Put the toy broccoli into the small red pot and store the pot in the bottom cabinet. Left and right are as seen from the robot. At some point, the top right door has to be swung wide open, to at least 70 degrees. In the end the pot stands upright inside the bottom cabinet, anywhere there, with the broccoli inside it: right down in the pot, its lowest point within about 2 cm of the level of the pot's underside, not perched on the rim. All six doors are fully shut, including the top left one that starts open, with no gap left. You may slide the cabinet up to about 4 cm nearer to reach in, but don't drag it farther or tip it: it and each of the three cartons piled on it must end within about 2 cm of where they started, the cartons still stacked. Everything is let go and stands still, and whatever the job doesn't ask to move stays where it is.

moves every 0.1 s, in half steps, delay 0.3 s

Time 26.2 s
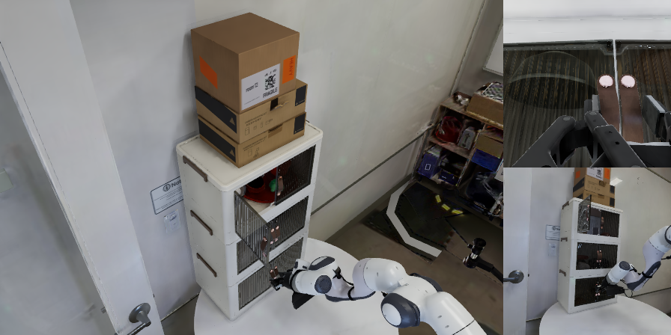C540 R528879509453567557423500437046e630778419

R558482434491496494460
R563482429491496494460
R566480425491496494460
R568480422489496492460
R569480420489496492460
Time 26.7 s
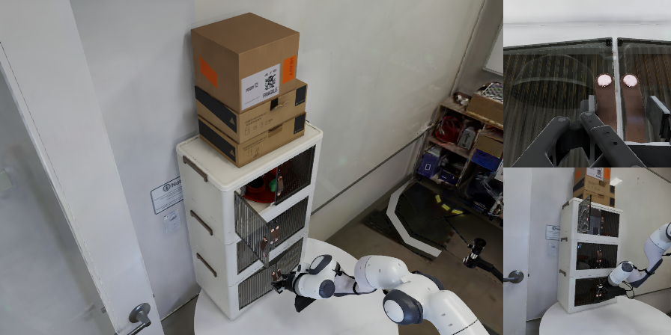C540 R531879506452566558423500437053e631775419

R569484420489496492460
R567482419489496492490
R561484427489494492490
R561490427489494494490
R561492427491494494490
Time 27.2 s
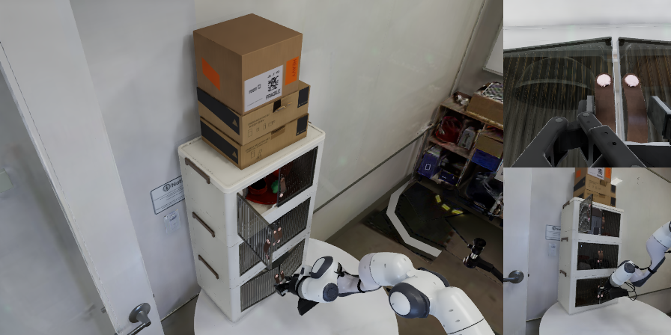C540 R534879503453566559422500437056e634771421

R562496425491494494490
R562496423489494492490
R562496425489494492490
R559500426489494492490
R557502430489494492490
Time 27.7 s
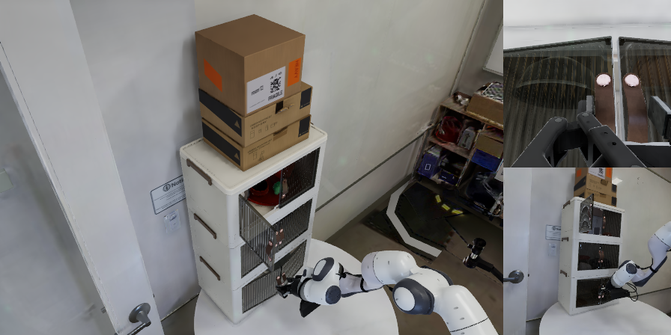C540 R536879502453565559422501437056e636769422

R556504432487494491490
R500500500500500500490
hold
R500500500
R505502495498498498460
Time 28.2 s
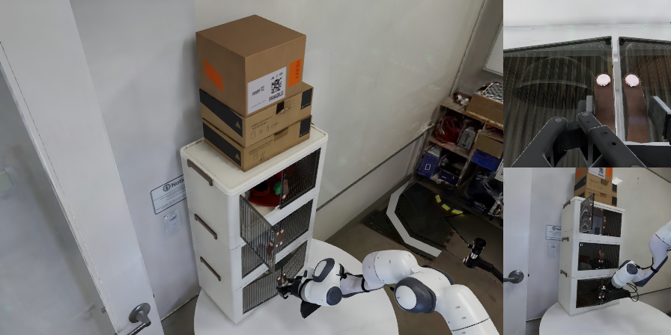C540 R536879501453565559422501437057e637768422

R510504490496498497460
R511504488496498497460
R511506486496498497460
R511506486496498497460
R511506486495498497490
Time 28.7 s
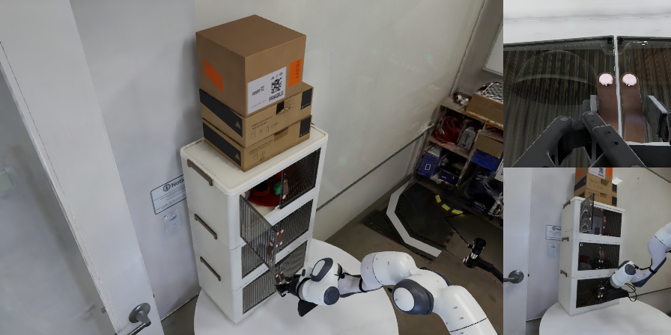C540 R534879503452563561421500438049e636771422

R511506486495498497490
R509506485495496495490
R509506485495496497490
R509508485495496497490
R509508485496496497490
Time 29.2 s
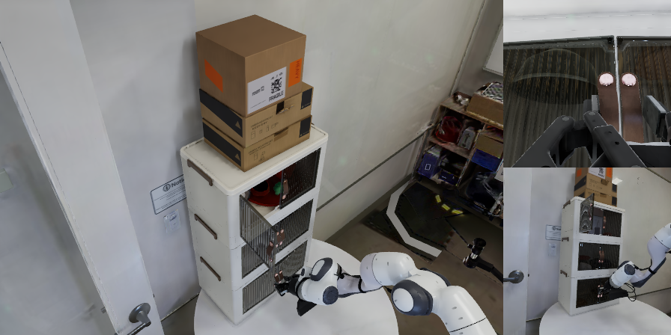C540 R533878504452563561421500439047e636772422

R509508484495496497490
R511508484495496495490
R512508482495496495490
R512508482495494497490
R512508482496494497490
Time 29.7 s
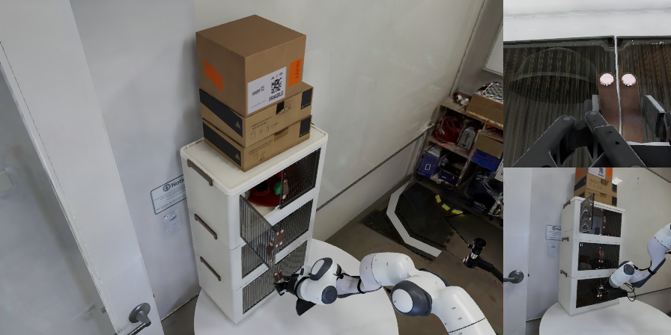C540 R532878505453563562421500439046e635772422

R514508482496494497490
R514508480496494497490
R514508480496494497490
R520508473496494497490
R527504467496494497490
R533500458496494497490
R540500451495494497490
R546498444495496495490
R551496439495496495490
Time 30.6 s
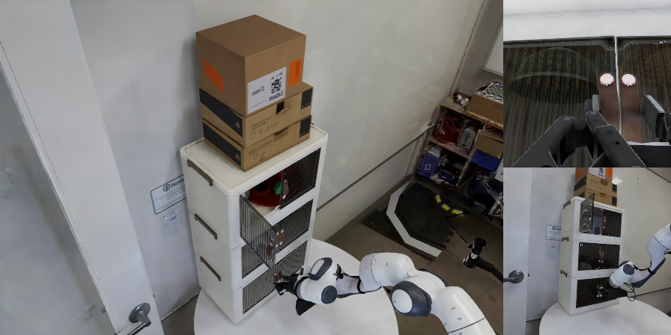C540 R532878505453563562421500439045e635772422

R556492432493496495490
R559492426493496495490
R562490425493496495490
R562490425493496495460
R562490425493494495460
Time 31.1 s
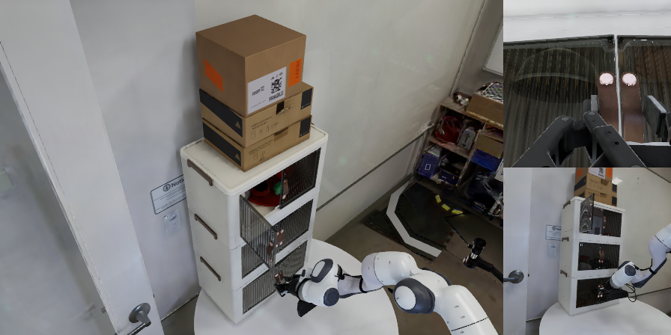C540 R534879504452562562421501439049e638771423

R562490425491494494460
R562490423491494492460
R565490421491494492460
R565490421491494492460
R562490425491494494460
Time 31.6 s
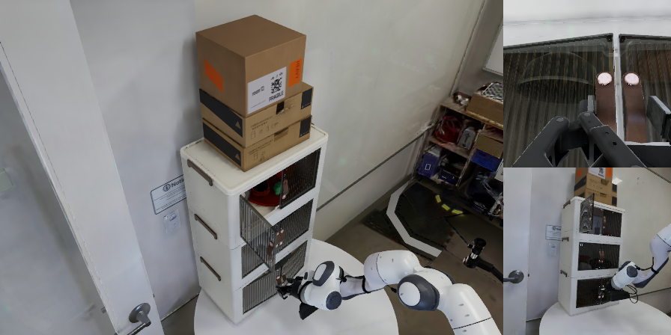C540 R536879501452561563421501439054e640769423

R559488428491492494490e534424494
R556492432491492494490
R554496433491494494490
R500500500500500500490
hold
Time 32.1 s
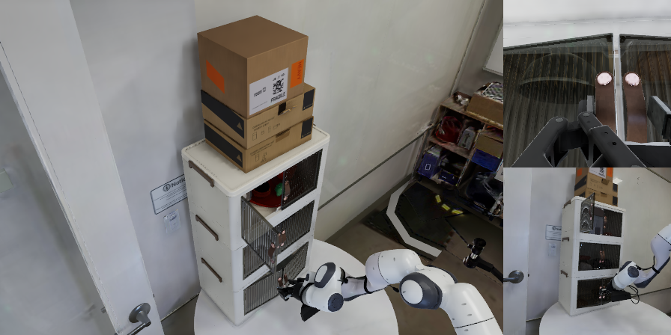C540 R537879500452561563420501440056e641767424

hold
R505502495498500500460
R510504490496498497460
R511504486496498497460
R511506486496498497460
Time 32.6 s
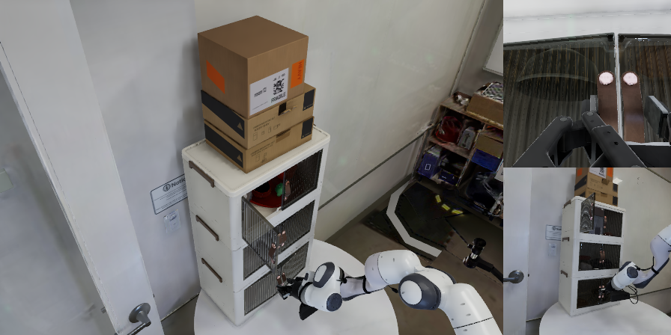C540 R536878502452560564420500440049e641769424

R511506486496498497460
R511506486497498495490
R511506486497498495490
R511506486495496495490
R511506486497496495490
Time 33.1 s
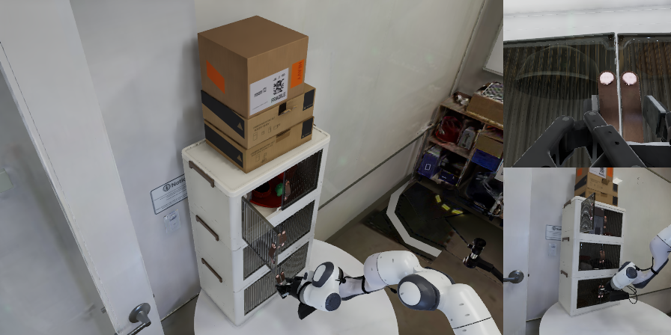C540 R535878503452559565420500440047e640770424

R511506484497496495490
R511506484497496495490e506490501
R513506484497496495490e506490501
R514506482497496495490
R514508482496496497490
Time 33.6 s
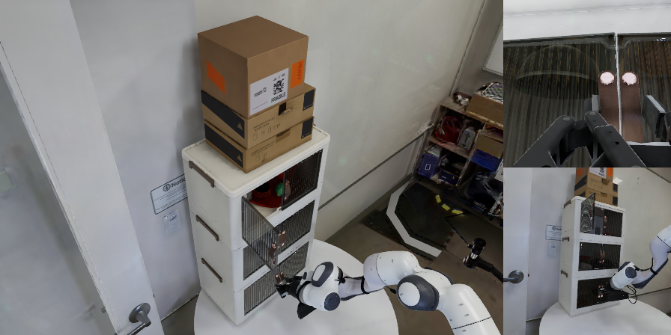C540 R534878503452559565419500441046e640770424

R514508482496496497490
R514508482496496497490
R514508482496496497490
R514508482496496497490
R514508482496496497490
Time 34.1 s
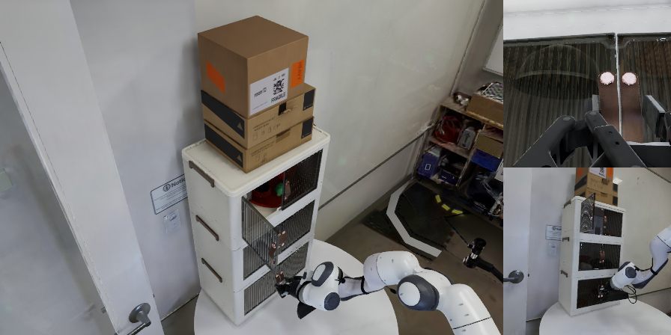C540 R534878503452559565419500441046e640771424

R522508472496496497490
R532508461496496497490
R540508453496496497490
R548508442496496497490
R548506444495496495522
R545506446495496495521
R543506447493496495521
R539500457495498495514
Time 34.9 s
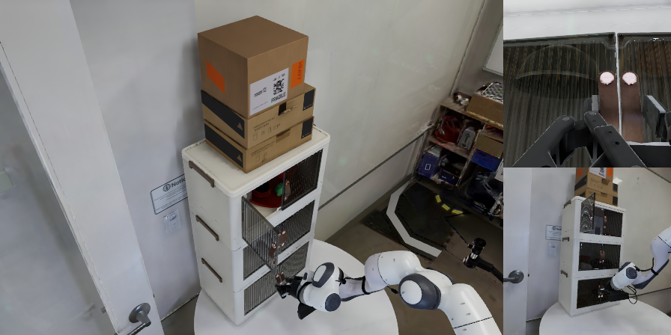C540 R535878503452558565420500441047e641770424

R528490471498498498505
R521484476
R516484479
R512488480
R507496483
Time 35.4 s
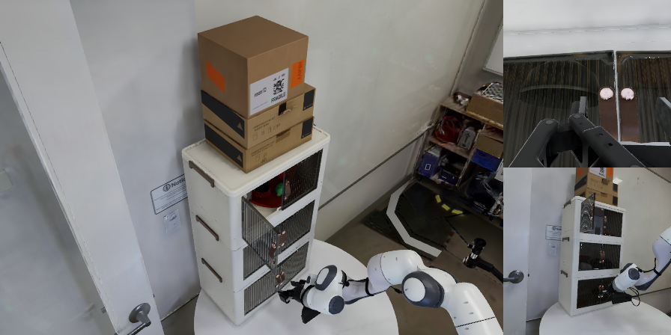C540 R538881499453561563420500440068e644768425

R503502486
R500506492
R495508497
R485504503495500497500
R476500508491500494500
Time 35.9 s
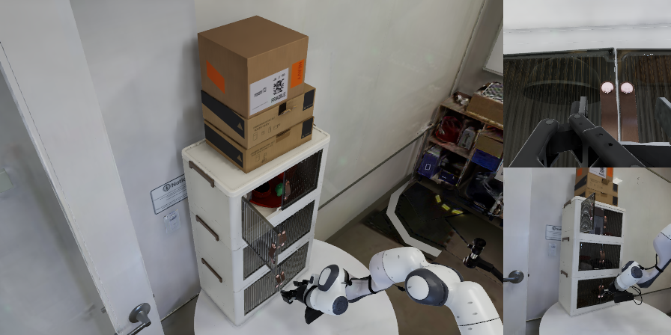C540 R541878496452561563420501440068e644763424

R469496512485502491500
R458492514484500491500
R449488521484498491500
R444490524484496491500
R445494530487494495500
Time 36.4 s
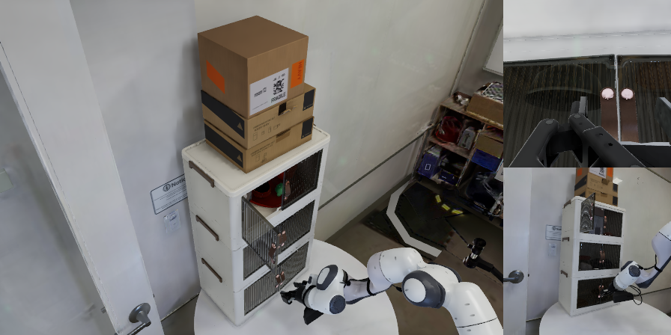C540 R541879496457565562419501442068e641763423

R449500533492492498500
R458506526495490503500
R469516520495490503500
R475522513495492505500
R478522510495492505500
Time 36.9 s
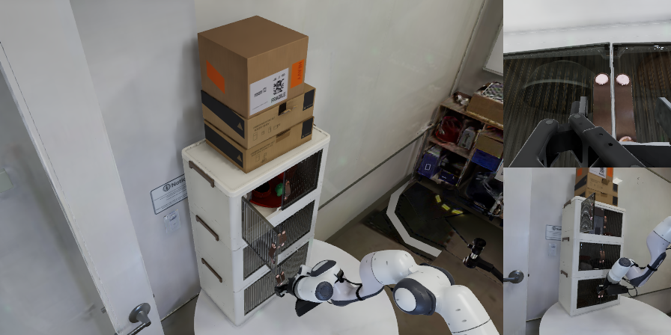C540 R535876500463572559417503444068e635763420

R476518508495492507460
R476516506495492507460
R480514508497494505460
R487508512500496502460
R491502513502496502460
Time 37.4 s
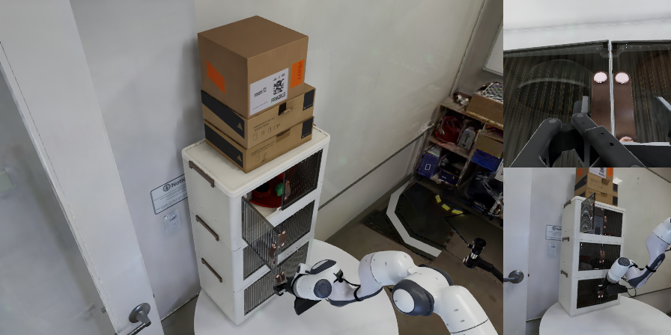C540 R533877500462573557418502443059e634766420

R494494511502498500465
R496492507502498500475
R499492506502500500479
R499492506502500500479
R499492506502500500479
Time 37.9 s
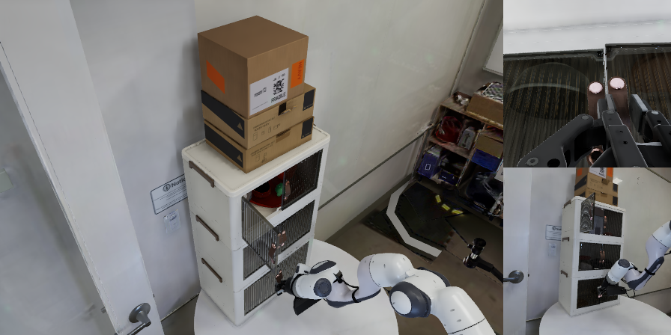C540 R532879501459573555420500441020e634770421

R499492506
R499492506
R499492506
R499492506
R499492506
R499492506
R499492506
R499492506
R499492506
R499492506
R499492506
R499492506
R511492486502508500490
R523492466502516500490
R535492438502528500490
R546492409500538498490
R550492381501546496490
R550490361501548496490
R539490345501548496490
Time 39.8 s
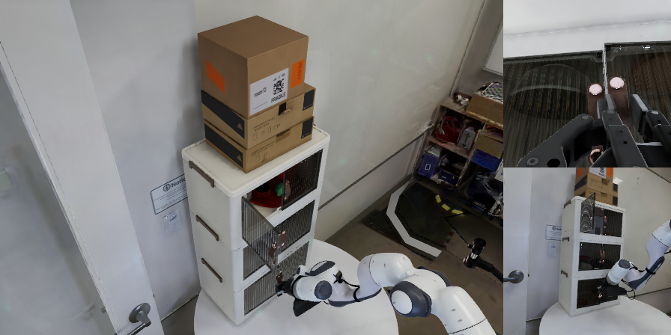C540 R533879499461572557417498445021e633767420

R529490332501544496490
R514490325501542496490
R501490321499540496490
R482490323498538498490
R468488331500536498490
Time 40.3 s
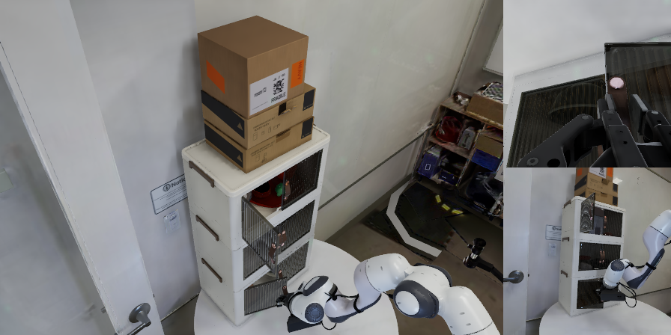C540 R538879484481572567404499473021e629755413

R454488342502536500490
R445488357502536500490
R435486377504538501490
R432486399506542499490e425542434
R455486438509532498490e445532450
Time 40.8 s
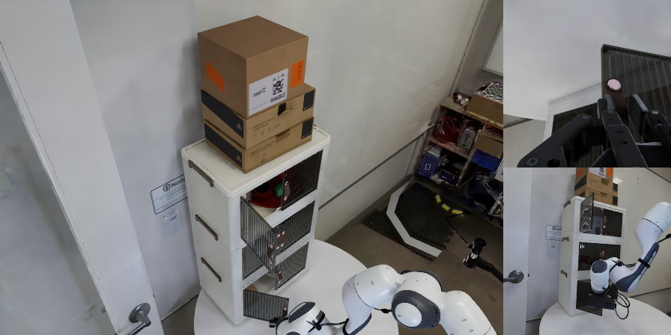C540 R534879458500574567400500500020e621751404

R476486467509520498490
R496486489509510498515
R510486502507508497515
R513486507506506499515
R515486505507506497506
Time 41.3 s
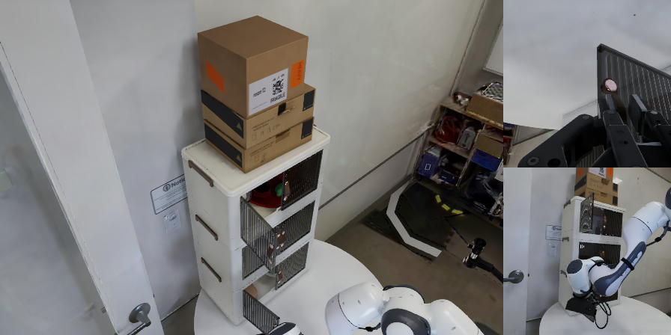C540 R523880442512575566402500517019e610757396

R516486503507504497500
R512486500506504499500
R507488497
R505488497
R503490496
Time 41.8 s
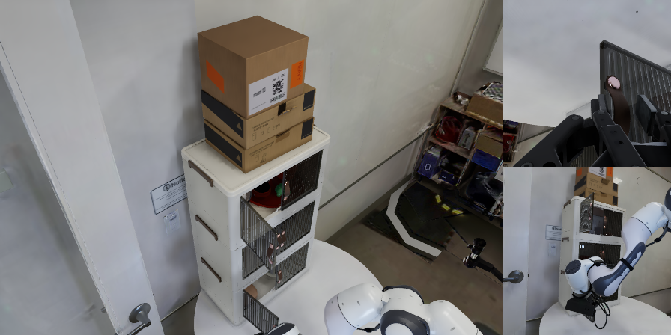C540 R524879443514574566402501520034e610758395

R502490498
R502490500
R499492475
R493496452
R511496435500488500500
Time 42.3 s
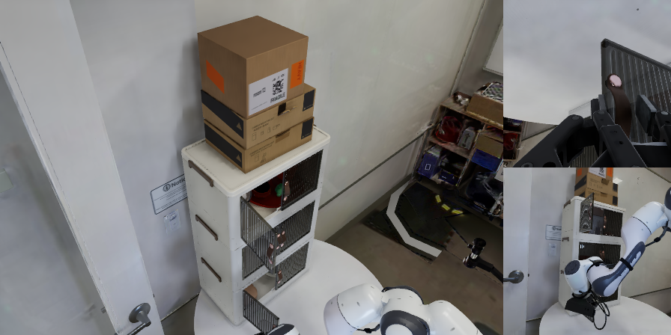C540 R524879442515573567402500521034e610757395

R528494428500476498500
R569488461500458500500
R597484493500444502500
R626484545498436502500
R647486582494434501500
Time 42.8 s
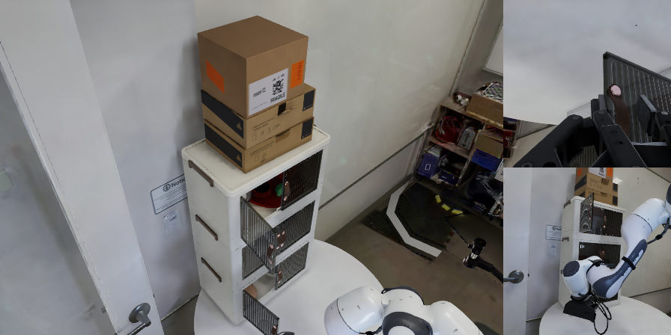C540 R525878434511572569401501515034e611753393

R645486602492436498500
R634486606492438498500e602430539
R583482614494446499500e578466538
R536480619494454501500
R487480630496462501500
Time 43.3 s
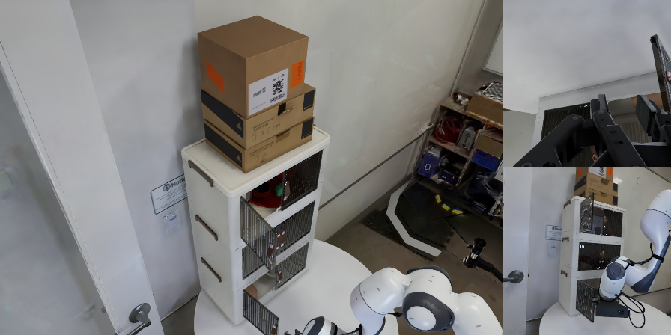C540 R544876446485571569403501478034e625739399

R454484640496462501500
R449498602496470499500
R457516561496478499500
R467532522496484499500
R471536500494488499500
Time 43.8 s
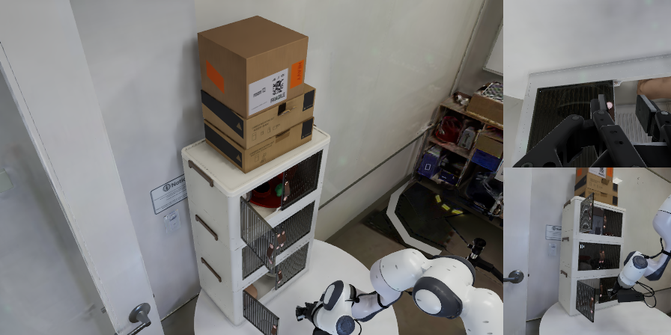C540 R553870471470571564410501457034e636735406

R476532495494488499500
R478524498496490499500
R483518503498492500500
R489510506
R493504505
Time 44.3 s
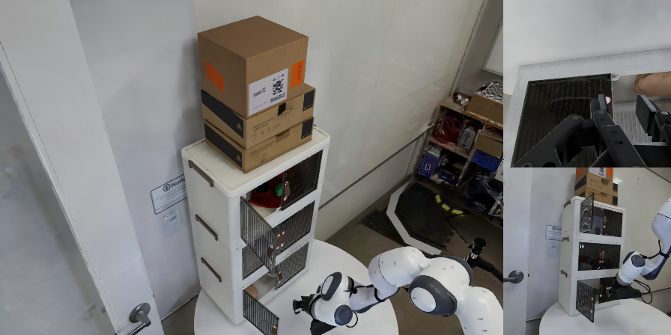C540 R550871476467572561412501452034e636739409

hold
hold
R504496499
R504496499
R505498497
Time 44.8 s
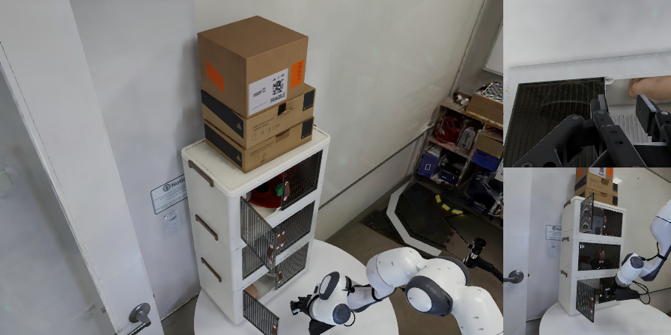C540 R548873476465572560414500449034e635742410

R505498497
R505498497
R505498497
R505498497
R505498497
R505498497
R504496499
R504496499
R504496499
R504496501
R504494501
R502494500
R502494500
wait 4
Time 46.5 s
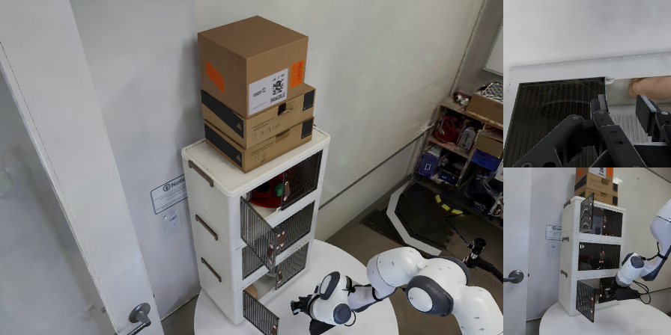C540 R549873476465572560414500449034e635742410

hold
R461510541500502500482
R423518583502504500482
R387528620502504500486
R357546637502502502500
R358558629
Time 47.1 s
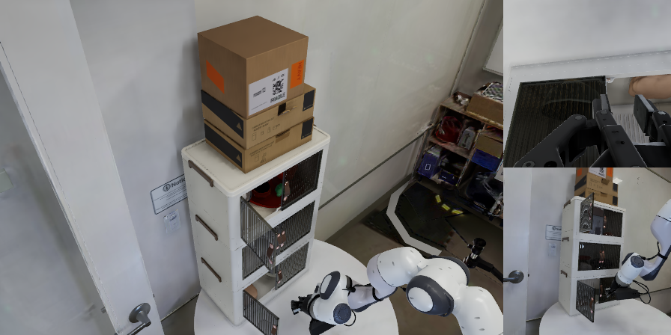C540 R548872478466572560413500451025e635743410

R368564619499494504500
R394558603499492504500
R412546595501492504500
R437536569501494504500
R460528547501496504500
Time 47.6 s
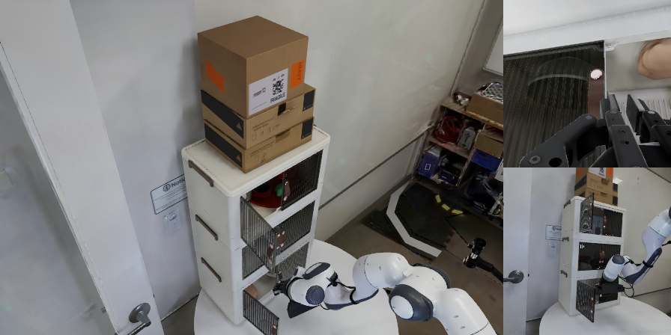C540 R530873498470572563411502455015e628760414

R494524531
R518520520
R532516502
R542514486
R559514471
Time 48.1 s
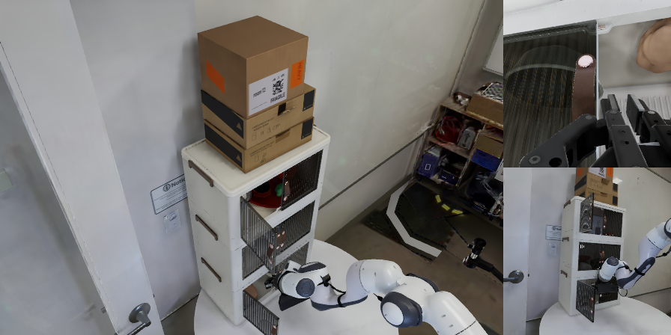C540 R523876507468571563411501454015e626774416

R575512460
R604506449499504496500
R630502440499508496500
R654498443499512496500
R669494448499512496500
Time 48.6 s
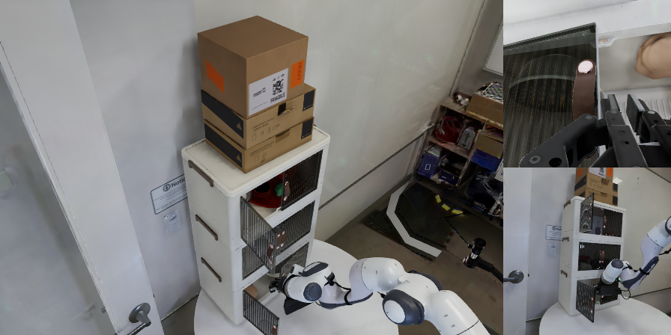C540 R528878503465570562412498452015e628769417

R680490464499514494500
R682490479501514494500
R678490496503514495500
R671490511503510496500
R617492507502506498500
